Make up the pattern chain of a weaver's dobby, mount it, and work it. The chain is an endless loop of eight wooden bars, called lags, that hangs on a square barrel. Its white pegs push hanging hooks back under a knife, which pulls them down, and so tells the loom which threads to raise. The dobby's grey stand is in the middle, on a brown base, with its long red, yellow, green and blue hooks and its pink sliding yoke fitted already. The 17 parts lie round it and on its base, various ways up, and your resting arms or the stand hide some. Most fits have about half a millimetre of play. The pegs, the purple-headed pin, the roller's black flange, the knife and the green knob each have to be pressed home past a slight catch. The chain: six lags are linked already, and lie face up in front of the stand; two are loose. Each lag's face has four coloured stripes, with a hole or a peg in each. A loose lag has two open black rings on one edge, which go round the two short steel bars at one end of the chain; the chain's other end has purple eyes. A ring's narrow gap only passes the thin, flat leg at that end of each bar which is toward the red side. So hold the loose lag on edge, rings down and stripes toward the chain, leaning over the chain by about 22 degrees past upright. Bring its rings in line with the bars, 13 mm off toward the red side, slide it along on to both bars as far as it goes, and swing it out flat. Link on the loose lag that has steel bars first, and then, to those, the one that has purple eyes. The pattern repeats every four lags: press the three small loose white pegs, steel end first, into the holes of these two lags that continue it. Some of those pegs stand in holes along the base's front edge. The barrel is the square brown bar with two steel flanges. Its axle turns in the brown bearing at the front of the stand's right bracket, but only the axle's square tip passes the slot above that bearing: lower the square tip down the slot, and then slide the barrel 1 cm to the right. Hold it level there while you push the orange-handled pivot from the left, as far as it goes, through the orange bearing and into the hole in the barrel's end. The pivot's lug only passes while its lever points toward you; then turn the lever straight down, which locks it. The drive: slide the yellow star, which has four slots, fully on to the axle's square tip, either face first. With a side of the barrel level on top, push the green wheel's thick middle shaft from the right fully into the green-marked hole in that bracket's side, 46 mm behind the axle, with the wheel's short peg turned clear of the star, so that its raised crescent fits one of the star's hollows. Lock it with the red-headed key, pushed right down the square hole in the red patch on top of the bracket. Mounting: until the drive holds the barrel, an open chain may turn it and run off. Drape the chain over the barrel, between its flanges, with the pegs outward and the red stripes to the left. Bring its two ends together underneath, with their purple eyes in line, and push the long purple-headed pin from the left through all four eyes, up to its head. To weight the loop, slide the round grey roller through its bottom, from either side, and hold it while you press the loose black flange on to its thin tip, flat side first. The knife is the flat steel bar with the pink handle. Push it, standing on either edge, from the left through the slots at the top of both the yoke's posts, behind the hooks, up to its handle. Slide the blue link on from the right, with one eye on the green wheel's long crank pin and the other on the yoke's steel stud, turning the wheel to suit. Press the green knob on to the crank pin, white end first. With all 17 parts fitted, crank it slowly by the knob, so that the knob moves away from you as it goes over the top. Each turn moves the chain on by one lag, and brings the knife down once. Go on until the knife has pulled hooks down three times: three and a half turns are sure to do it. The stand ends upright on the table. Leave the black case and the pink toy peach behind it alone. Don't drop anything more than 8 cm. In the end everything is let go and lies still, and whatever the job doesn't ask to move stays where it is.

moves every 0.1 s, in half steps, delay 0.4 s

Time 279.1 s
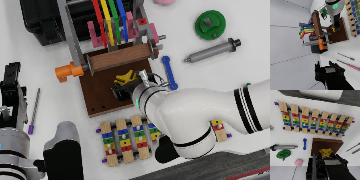C570 R497684326474582551410498456046e565593294 L449645313483549586500587451050e477608191

R525496486492506498490
R529496487492508498490
R529496485494508498490
R527498485494508498490
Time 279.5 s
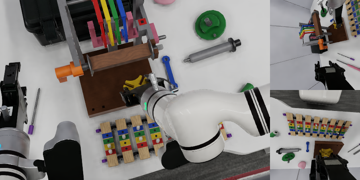C570 R502683323477584549408498461046e568593295 L449645313483549586500587451050e477608191

R527498485494508498490
R529498485494508498490
R529498485492506498490
R527498485492506498490
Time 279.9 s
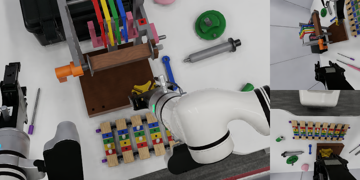C570 R507682319480587546406497465046e571593296 L449645313483549586500587451050e477608191

R527496487494508498490
R527496485494510498490
R529496487494510498490
R529496485492508500490
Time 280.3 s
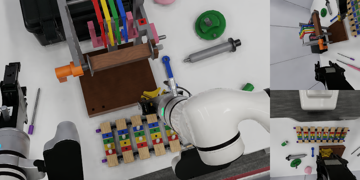C570 R512682316483589542405496469046e574593296 L449645313483549586500587451050e477608191

R529496485492508500490
R529496487494510498490
R529496487494510498490
R522498488494508498490
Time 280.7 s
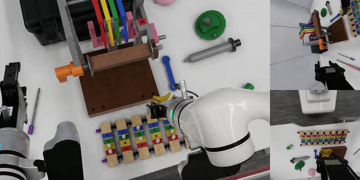C570 R516681313486591539403496475046e577593296 L449645313483549586500587451050e477608191

R524494494496512501490
R526490495495514503490
R530488498495516503490
R532488499493518502490
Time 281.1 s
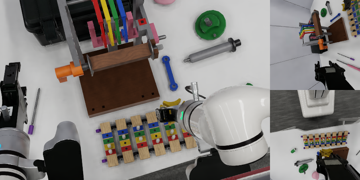C570 R522680310489593536402496481046e580593296 L449645313483549586500587451050e477608191

R526490497496514501490
R524482511498522506490
R523472523499534510490
R526466534499538512490
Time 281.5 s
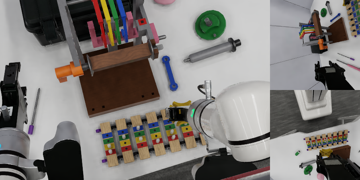C570 R526678309490594533401493491046e584593296 L449645313483549586500587451050e477608191

R526466534499538512490e530512483
R526468534501538513490e526516480
R524470532501538513490
R522468531499538512490
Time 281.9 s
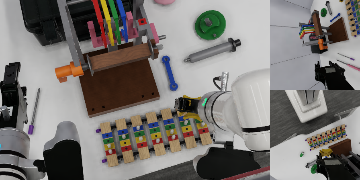C570 R530673311491594533401487509046e589594296 L449645313483549586500587451050e477608191

R524466534499538510490
R522468531499538512490
R522468533501538513490e508512486
R519470530496534515490e511512484
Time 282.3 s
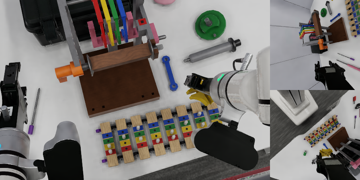C570 R535666318492593536409478536046e593595293 L449645313483549586500587451050e477608191

R510472524490532520490
R500476516483524524490
R492480512480518528490
R486486506477512529490
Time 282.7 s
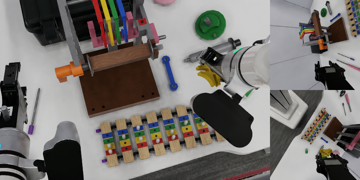C570 R538659325493593537424471558046e595595292 L449645313483549586500587451050e477608191

R482488503475508528490
R482488503475508530490
R482488505475508530490e510508486
R482490503473508530490e504510487
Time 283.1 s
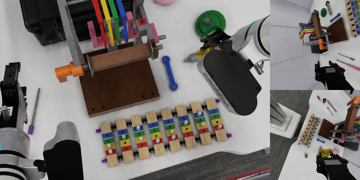C570 R537654328481594528440466573046e599596291 L449645313483549586500587451050e477608191

R477490500472508532490
R477488502474508532490
R478488504475508530490
R478486504475508530490
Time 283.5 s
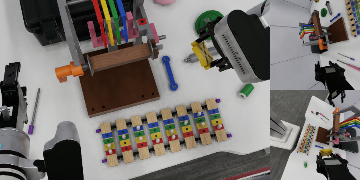C570 R533651329462592513451468581045e603596289 L449645313483549586500587451050e477608191

R476484504475508530490
R474484503474508532490
R474484503474508532490
R479488502481506524490
